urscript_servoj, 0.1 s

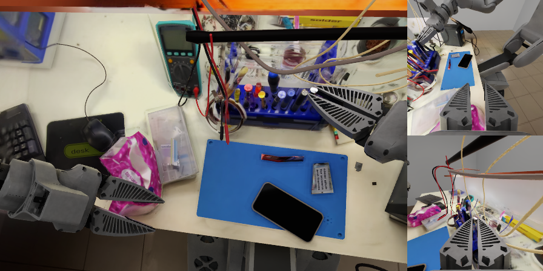R joints -62 -44 -26 -100 38 -28 34, 642 -31 164, 52 78 -35, 83 -56 0, 12. L joints -14 87 115 -96 -41 -13 -78, 390 257 151, -12 -68 -72, -98 18 0, 44. Camera 434 102 660, 22 14 -97, 12 -99 -12
servoj([-1.0736, -0.7658, -0.4508, -1.7438, 0.6604, -0.4918, 0.5919]) # right
rq_move(231) # right
servoj([-0.2382, 1.5269, 2.0133, -1.6715, -0.7100, -0.2286, -1.3666]) # left
rq_move(161) # left

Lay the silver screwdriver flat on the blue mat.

servoj([-1.0601, -0.7766, -0.4311, -1.7792, 0.6838, -0.5364, 0.5864]) # right
rq_move(239) # right
rq_move(160) # left
